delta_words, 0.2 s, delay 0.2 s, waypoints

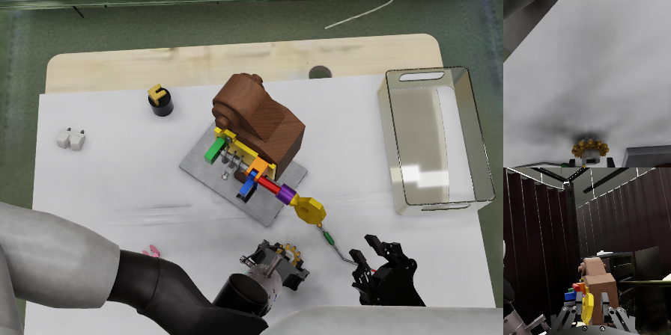R 152 710 125, -56 -48 67, 72 12 68, 23. L 57 919 151, 29 87 40, -80 0 60, 41. Camera 964, 0 95 32, 100 0 0

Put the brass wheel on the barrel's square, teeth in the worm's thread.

R right 0 tipaway 0 open 1 L right 4 down 11 away 6 tipaway 0 open 1
